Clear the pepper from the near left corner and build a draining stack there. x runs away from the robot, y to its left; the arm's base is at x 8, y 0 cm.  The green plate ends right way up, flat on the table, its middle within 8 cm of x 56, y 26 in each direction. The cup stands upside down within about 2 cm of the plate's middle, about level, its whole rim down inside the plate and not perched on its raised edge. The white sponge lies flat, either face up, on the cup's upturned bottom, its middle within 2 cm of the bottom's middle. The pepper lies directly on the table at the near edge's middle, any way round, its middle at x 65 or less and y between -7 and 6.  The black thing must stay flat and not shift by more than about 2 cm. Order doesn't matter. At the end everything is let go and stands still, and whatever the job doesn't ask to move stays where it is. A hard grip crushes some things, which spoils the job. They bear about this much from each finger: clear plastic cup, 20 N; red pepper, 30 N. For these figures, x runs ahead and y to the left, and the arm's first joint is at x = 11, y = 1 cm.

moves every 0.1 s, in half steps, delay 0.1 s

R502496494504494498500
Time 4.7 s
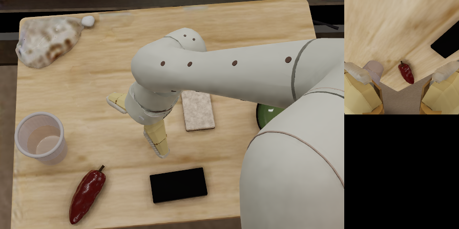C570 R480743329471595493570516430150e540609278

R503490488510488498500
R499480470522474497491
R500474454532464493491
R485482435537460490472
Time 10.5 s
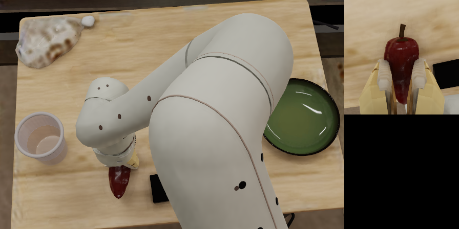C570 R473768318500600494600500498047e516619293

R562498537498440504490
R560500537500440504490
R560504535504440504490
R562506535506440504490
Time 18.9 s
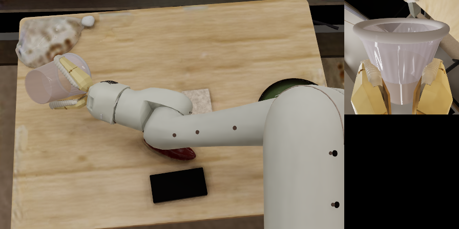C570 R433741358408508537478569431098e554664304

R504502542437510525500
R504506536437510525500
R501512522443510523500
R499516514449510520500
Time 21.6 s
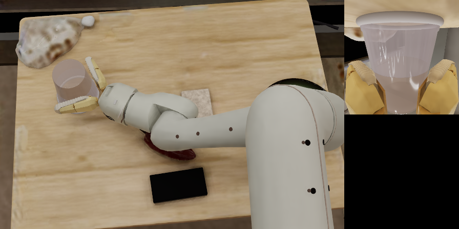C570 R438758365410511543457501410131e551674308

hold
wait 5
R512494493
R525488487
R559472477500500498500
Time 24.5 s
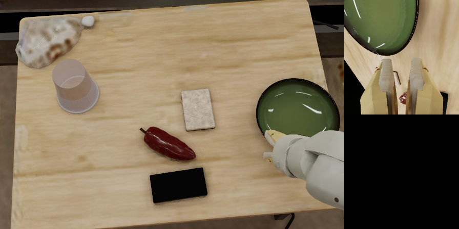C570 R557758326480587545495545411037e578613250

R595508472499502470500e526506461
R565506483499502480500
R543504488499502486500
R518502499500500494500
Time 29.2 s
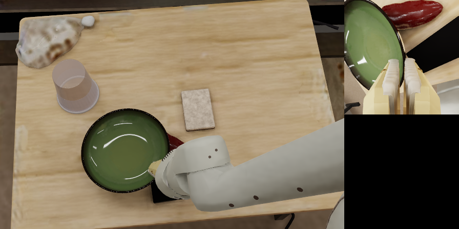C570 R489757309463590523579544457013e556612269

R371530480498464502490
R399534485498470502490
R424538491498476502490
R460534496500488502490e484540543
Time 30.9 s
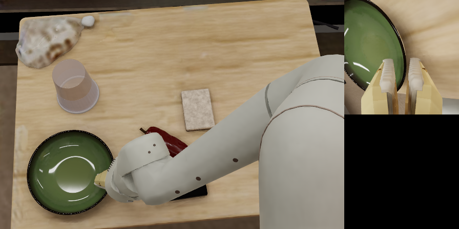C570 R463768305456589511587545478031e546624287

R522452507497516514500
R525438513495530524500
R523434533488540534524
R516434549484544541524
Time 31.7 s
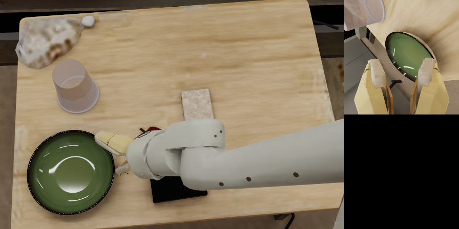C570 R465747319429566522541565436083e567626275

R483502573466538546534
R481510573464536544523
R481516573460532544524e479556561
R477520573460530544513e469556565
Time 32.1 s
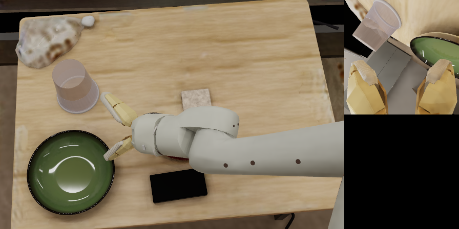C570 R461746336415543530494549413128e571641283

R473522571460528542507
R475524571460526544500
R479522565464522540500
R481524555466518536500
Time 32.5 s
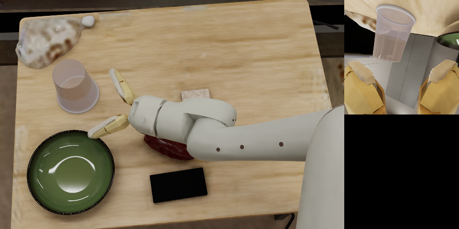C570 R456749351411525538466517408134e567653294

R486518537477512525500
R491514524485506515500
R495506512494502508500
R496504502
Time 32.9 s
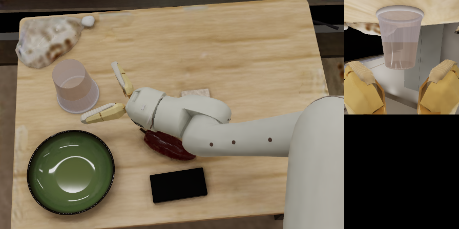C570 R455751357410517541459501409134e565660298

R498502498
hold
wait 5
R488506503
R480512509
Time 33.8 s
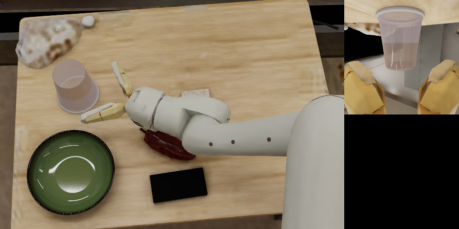C570 R454751357410517540459501409134e564662299

R459520518
R447526526
R443526523498500500495
R451526522498500500495
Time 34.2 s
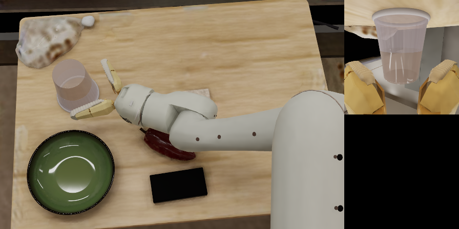C570 R445756362410518541459501409133e558667303

R463518514500500500491
R474514509500500500491
R488508505500500500491
R494504504500500500491
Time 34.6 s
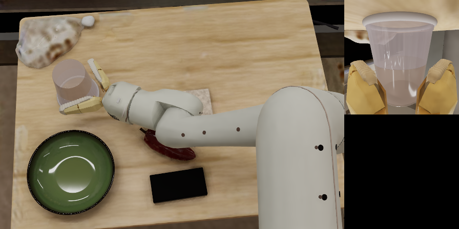C570 R440758364410517541459500409121e554671306

R500500502500500498491
R500500500500500498491
R500498500500500500491
R500500500500500500491
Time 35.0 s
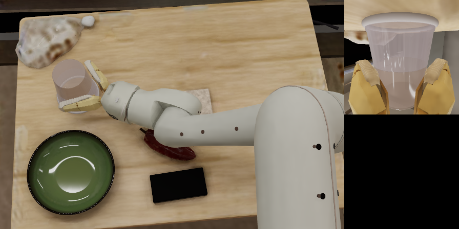C570 R440759364410518541459501409107e554671306

R500500500500500500491
R500500500500500500491
R500500500500500500491
R500500500500500500491
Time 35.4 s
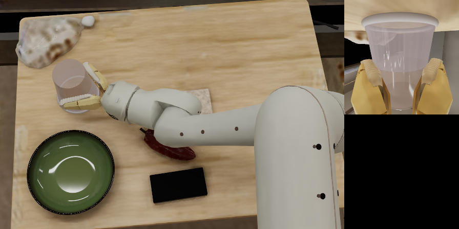C570 R440759364410518541459501409094e554671306

R500500500500500500491
R500500500500500500491
R500500500500500500491
R500500500500500500495
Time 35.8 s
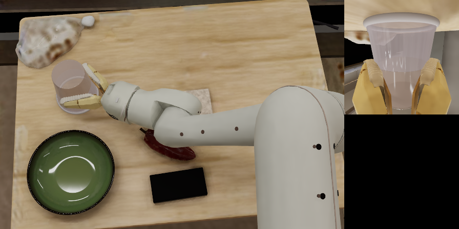C570 R440759364410518541459501409090e554671306

R500486498500500500495
R500472498500500500495
R503446476500494500506
R504432452500490500500
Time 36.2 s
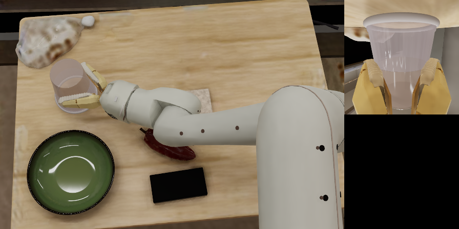C570 R439754361410518539461500408090e555666304

R506424422502486500500
R509424398500482500500
R511442382500480500500
R510458376502478500500
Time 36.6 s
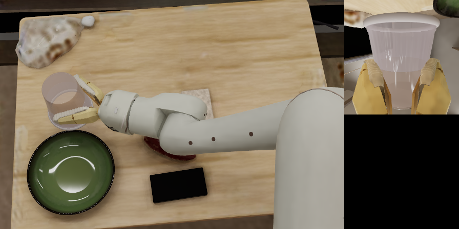C570 R440740342405518527472500404090e559654298

R508490372502478500500
R508506374500480500500
R507522396500484500500
R506526422500488502500e498512508
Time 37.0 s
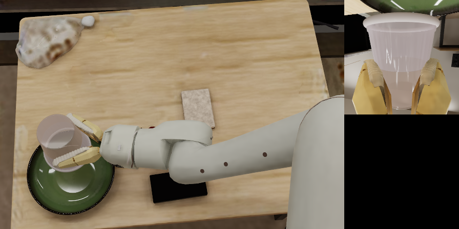C570 R441740320403518515485501401090e562650295

R504532456500492502500e491518516
R501536480
R498520496
R498506502
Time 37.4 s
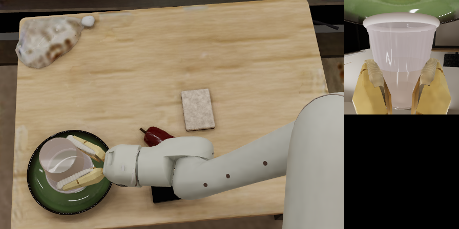C570 R442747311402518510490501400090e561653297

hold
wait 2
R502514502
R502526500
R504538500
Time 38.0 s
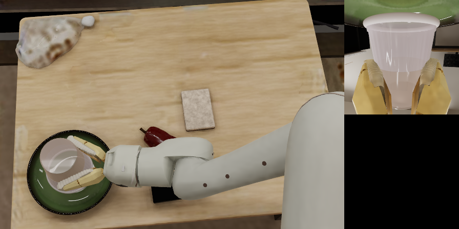C570 R442748312402517510490501401090e561655298

R504540500
R502532500
R500522500
R498510500500500500540
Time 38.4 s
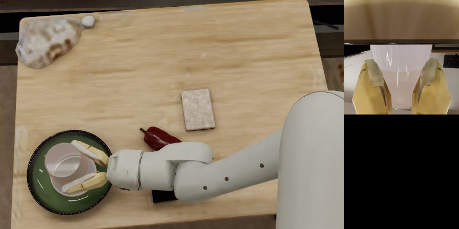C570 R443755311402517510490501401090e560660300

R500504500500500500540
R500500500500500500533
R500500500500500500513
hold
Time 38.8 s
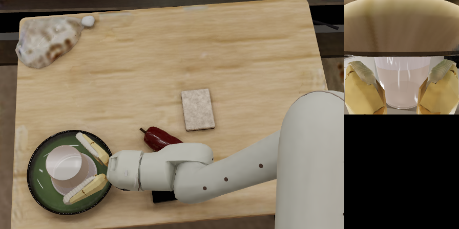C570 R443756311402517510490501401132e560661301

hold
hold
R512494499502500498500
R526488497504500496500
R546482496517496485500
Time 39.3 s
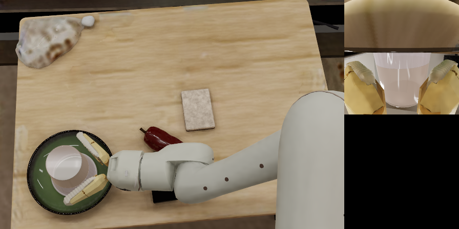C570 R444754311402518510490502400134e561657298

R558478497529492475500
R558474501546488464500
R552478502554486456500
R546478506556486457500
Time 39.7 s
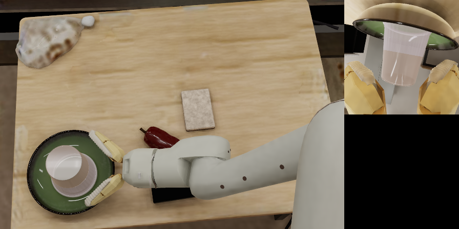C570 R455752311408539510503532405134e565643289

R546480508556484457500
R545484514552484454492e540450424
R545484520552484454492
R539484528550482454491
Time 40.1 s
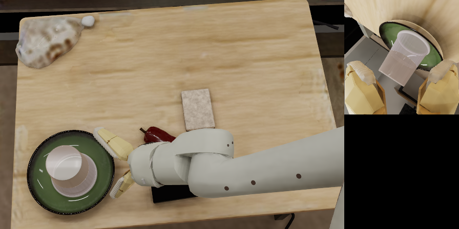C570 R464750313424562519532561427127e571632276

R536486538550484454495
R526486541548480452492e497484480
R524486543544480450494
R520488549541478446491
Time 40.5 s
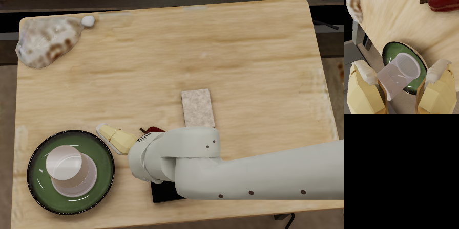C570 R471749320443576532559565452119e574630270

R518490547535476444493
R528496553525472443489
R535502558515472443492
R551508566502474448492
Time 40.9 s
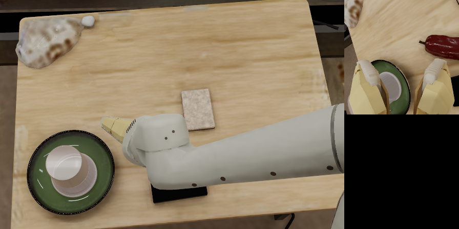C570 R478749331470586541588542478106e561621274

R559516563490474453500
R575526562482476463500
R580532556473476471500
R594542552469480479500
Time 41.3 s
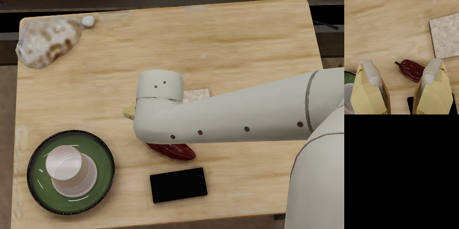C570 R494754344492596526600508498101e551621282

R596546548469480483500
R592546540473484487500
R585544532474486491500
R563532521482490495500
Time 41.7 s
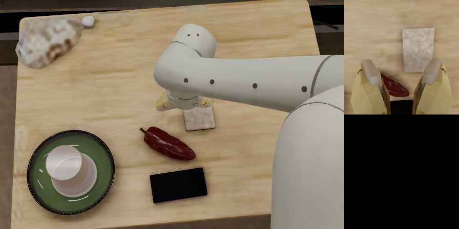C570 R509761351499600507599500511101e552628288

R543522512490496498500
R522510505
R510504500
R504500498
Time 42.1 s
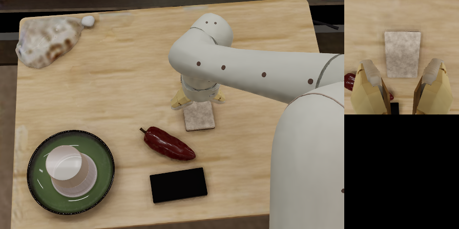C570 R516765354501600501599499515101e553633292

R504500498
R504500498
R504500498
hold
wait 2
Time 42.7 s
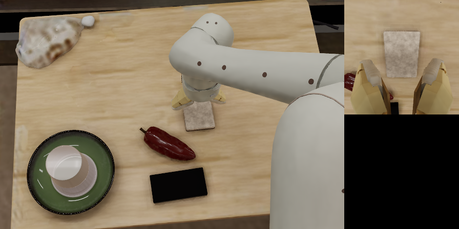C570 R516765353501600501599499514101e554633292

hold
R500512500
R500524502
R500538502
R500546504
R498540502500500500492
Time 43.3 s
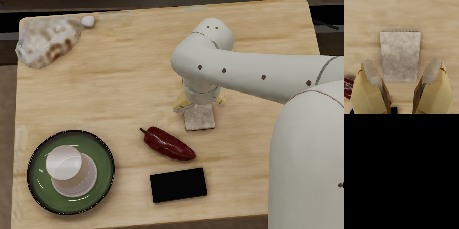C570 R517770354501600501599499514101e554636293

R496530500500500500492
R494514502500500500484
R496506502500500500484
R496500504500500502484
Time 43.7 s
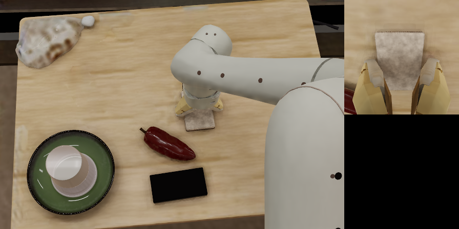C570 R517775353501600500599499514084e553639296

R498500502500500500484
R498500502500500500484
R498500500500500500484
R498500500500500500484
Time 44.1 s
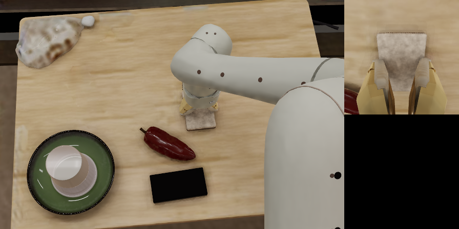C570 R517775354501600500599499514063e553639296

R498500500500500500484
R498500500500500500492
R500500500500500500492
R500500500500500500492
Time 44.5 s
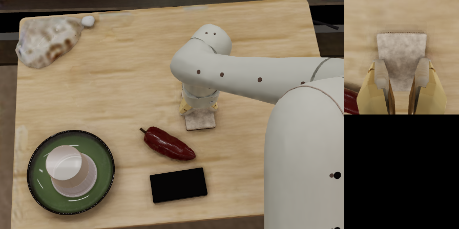C570 R516775354501600500599499514063e553639296

R498486500
R496472498
R476442493
R459424484500498502490
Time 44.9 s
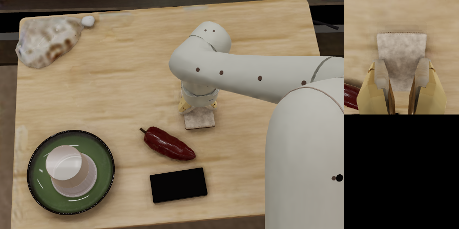C570 R515771353501600500599499514063e552636294

R427410473502496502490
R410408460502496502490
R392418447500494502490
R391430443
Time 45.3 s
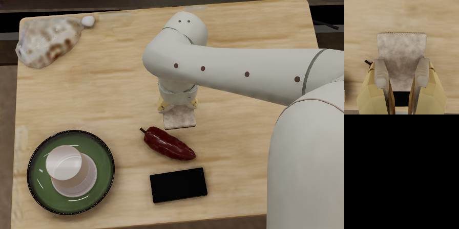C570 R501755346500600500599500515063e549627289

R387444435502494502490e451454484
R385450433502494502490e447458486
R383456431502494500490
R381462426
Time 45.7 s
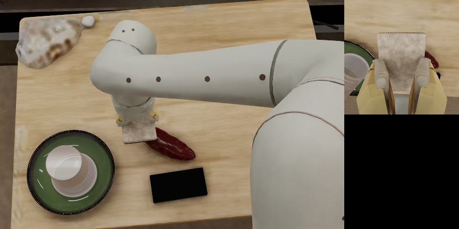C570 R479744333499600500599501516063e540619286

R383466425500494498490
R383468425500494498490
R393474433500494500490
R407478440500494500490
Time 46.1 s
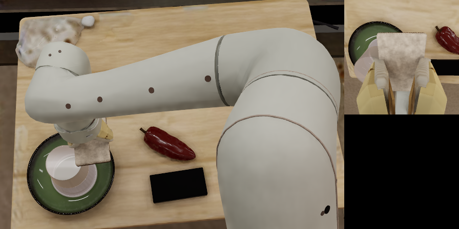C570 R456738319500600500598500518063e529616287

R438484459
R457488472
R480494489
R490496496
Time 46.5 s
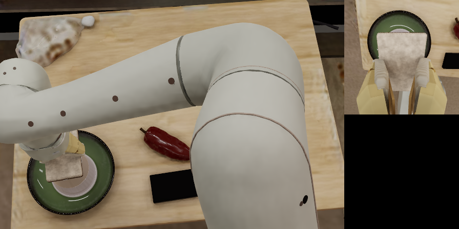C570 R445735311501600500598500520063e521616288

hold
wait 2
R498508500
R498520500
R500530498
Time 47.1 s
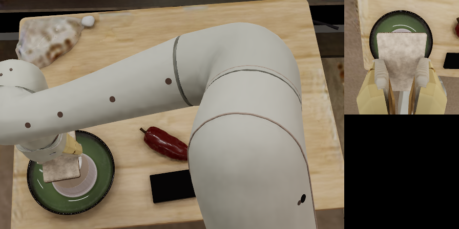C570 R444736311500600500598500520063e521616288

R502534496
R502528498
R502522498
R502514500500498498538
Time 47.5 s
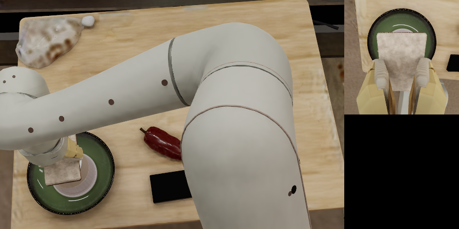C570 R443741311500600500598500520063e519618290

R502508500500498498538
R502504500500500500527
R504502500500500500507
R504502500
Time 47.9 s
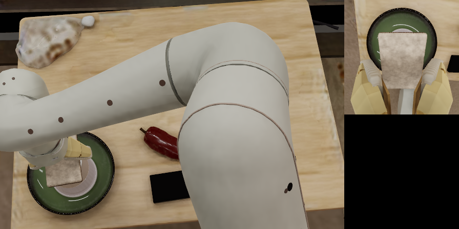C570 R443742311501600500598499521099e519619291

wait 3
R500488500
R500474500
R506442500
R510420502
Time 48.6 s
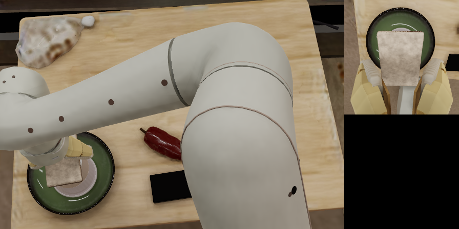C570 R444739310501600500598499521099e520617289

R540422504
R566436501
R590456500
R592470498
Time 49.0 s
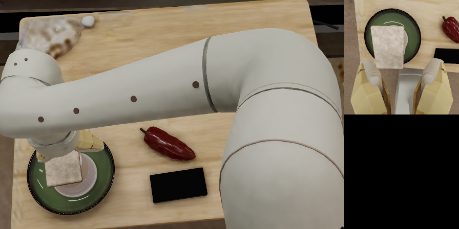C570 R456725310501600500598499521099e531610279

R570482499
R546486500
R518492499
R506496500
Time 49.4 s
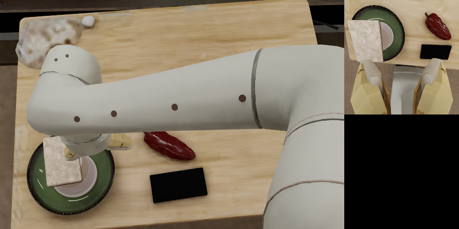C570 R467722310501600500598499521099e539606272

hold
hold
hold
hold
